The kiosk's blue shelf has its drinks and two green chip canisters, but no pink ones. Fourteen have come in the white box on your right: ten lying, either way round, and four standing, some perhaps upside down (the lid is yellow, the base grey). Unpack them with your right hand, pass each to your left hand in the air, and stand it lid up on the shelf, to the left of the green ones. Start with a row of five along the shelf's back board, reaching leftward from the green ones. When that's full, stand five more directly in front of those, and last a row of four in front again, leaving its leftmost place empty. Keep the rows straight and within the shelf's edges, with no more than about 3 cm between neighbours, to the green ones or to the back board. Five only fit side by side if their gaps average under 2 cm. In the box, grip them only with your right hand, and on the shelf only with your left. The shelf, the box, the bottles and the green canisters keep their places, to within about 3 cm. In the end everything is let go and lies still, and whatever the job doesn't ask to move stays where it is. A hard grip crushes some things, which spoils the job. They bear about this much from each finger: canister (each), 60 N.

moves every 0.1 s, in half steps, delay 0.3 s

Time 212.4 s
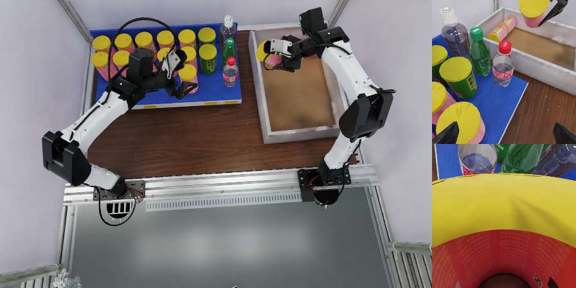C571 R552704401448579531510469595067 L477695378576548543552492415092

R337428357468474562500 L566448438512564477500
R348460378474478554500 L563464456507546482500
R358482401479482547500 L556474468507532488500
R392490437490490537500 L542476471505520492500
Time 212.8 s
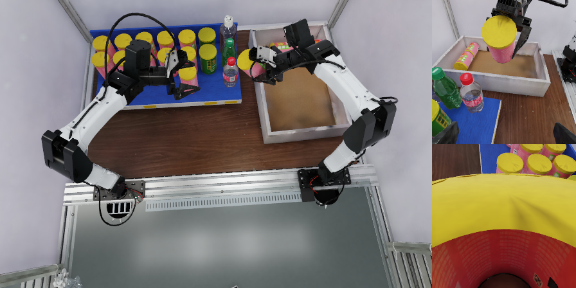C571 R531694383426566517509484598067 L484683369592534518520496402092

R416482464498494532500 L528476478504514494500
R443464488504498526500 L515476485502508496500
R462458498505498522500 L513478487502508496500
R472460498505498516500 L511480487500506496500
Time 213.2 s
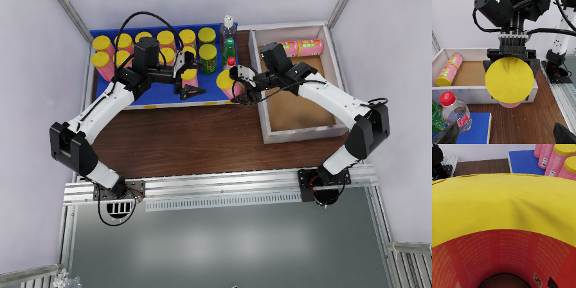C571 R512699365417555501501501600067 L491682366596529503504498400092

R478468495503496514500 L511482487500506498500
R480472493501496512500 L511484489500506498500
R483474491501496510500 L509490491
R485476491501496508500 L502502494
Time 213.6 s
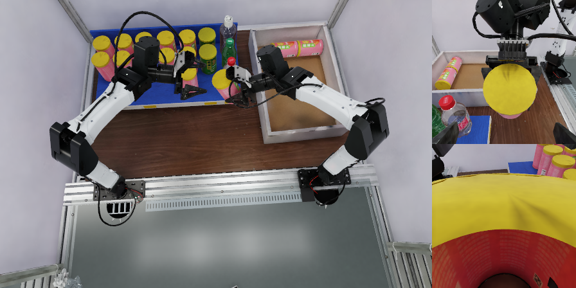C571 R507698365413550502502500600067 L491681366596527502503499400092

R489482491502494506500 L498512496494500504500
R492484495502496506500 L498512498494500504500
R496486498 L498510500
R498490500 L498508500
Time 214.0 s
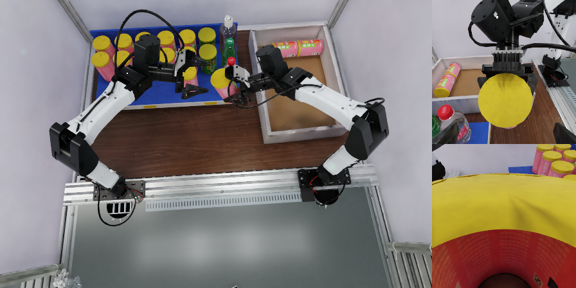C571 R506697364412547502502500600067 L493678364597525500500501400092

R500492500 L498504500
R500494500
R502496502
R502496502
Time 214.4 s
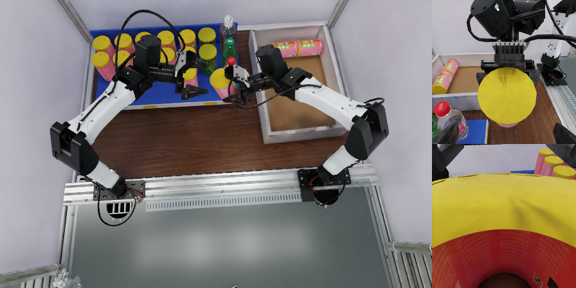C571 R505696364411545501501500600067 L493679364596527499500499400092

R500496502
R500496502
R500496502
R502496502
R502496502
R500496500
R500496500
R500496500 L522502499
R500496502 L546506497498500500500
L570512497
L590518504498498502500
L583518513498494502500
L571512521500490500500
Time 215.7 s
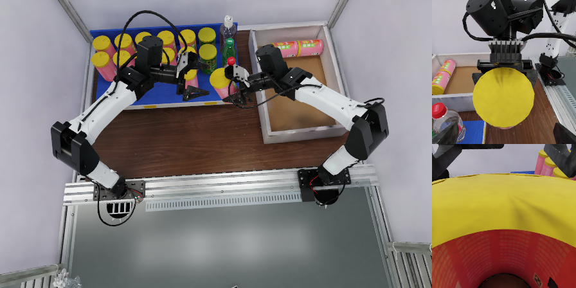C571 R504695364411545501500499600067 L495680362596527497498498400092

L545504519502490498494
L525496520502490498494
L513490519504490496489
L509488517504492498493
